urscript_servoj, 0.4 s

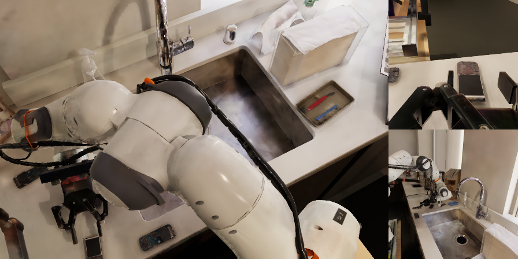R joints 32 52 -4 -91 38 77 20, 302 355 38, -94 15 -31, 16 99 -1, 59. Camera -4 206 961, 45 -21 -87, -42 -91 0
servoj([0.5547, 0.9073, -0.0708, -1.5814, 0.6648, 1.3369, 0.3558])
rq_move(83)

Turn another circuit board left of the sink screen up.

servoj([0.5778, 0.7442, -0.1549, -1.6807, 0.7966, 1.5566, 0.5650])
rq_move(81)
